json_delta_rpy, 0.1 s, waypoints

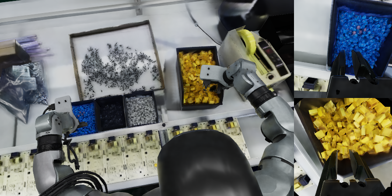R 357 -198 103, 18 21 -96, 93 -36 10, 23. L 292 312 59, 25 7 -97, 16 -99 -3, 13. Camera 64 81 798, 37 -5 -93, -13 -99 0

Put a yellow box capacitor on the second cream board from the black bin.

{"right": {"position": {"x": -2.2, "y": -1.7, "z": -16.0}, "rotation": {"roll": -0.1, "pitch": 0.2, "yaw": -0.5}, "grip": 0.27}, "left": {"position": {"x": -3.7, "y": 0.7, "z": -8.7}, "rotation": {"roll": 0.4, "pitch": 0.8, "yaw": -0.3}, "grip": 0.14}}
